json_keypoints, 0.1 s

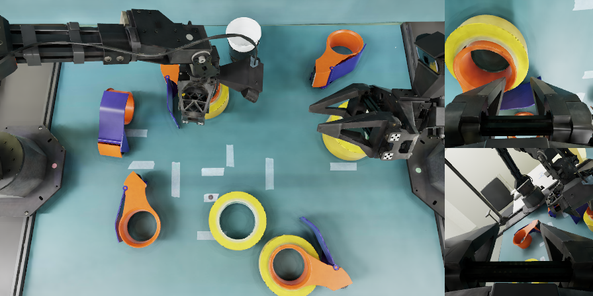R 36 -138 245, 0 100 1, 78 0 -62, 54. L 146 80 69, 1 13 -99, -100 6 0, 32. Camera -135 -4 679, 28 4 -96, 1 -100 -4
{"right": {"points": [35.5, -258.1, 244.2, 6.9, -138.2, 268.2, 65.0, -138.0, 222.3]}, "left": {"points": [145.5, 64.6, 188.3, 120.3, 81.7, 69.3, 172.1, 78.4, 69.2]}}

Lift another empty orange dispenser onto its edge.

{"right": {"points": [35.6, -258.0, 244.3, 6.7, -138.1, 268.6, 65.3, -137.8, 222.1]}, "left": {"points": [111.1, 69.2, 215.8, 87.7, 86.4, 96.7, 137.6, 82.5, 96.8]}}
